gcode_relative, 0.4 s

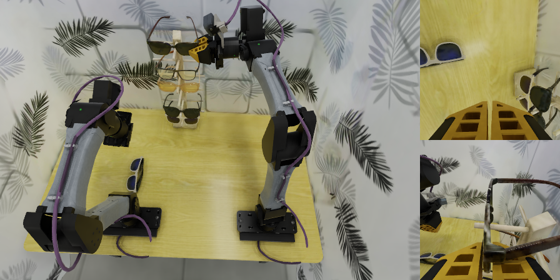R 386 24 405, -2 100 -10, 99 3 13, 5. L 215 234 218, 39 3 -92, 92 -10 39, 0. Camera -195 -49 871, 52 2 -86, 4 -100 0

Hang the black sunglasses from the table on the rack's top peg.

T1 G91 G1 X-1.8 Y1.5 Z-10.0 A0.3 B11.3 C-0.2 S0.0
